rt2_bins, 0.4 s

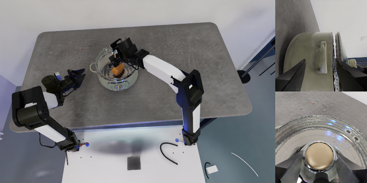R 421 66 195, 58 52 -63, 66 -75 -1, 46. L 378 256 119, 74 -65 -17, 5 -20 98, 45. Camera -148 -31 867, 46 -1 -89, -5 -100 -1

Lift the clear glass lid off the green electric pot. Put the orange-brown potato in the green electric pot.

0 128 128 121 128 128 128 255 129 128 128 128 129 128 129
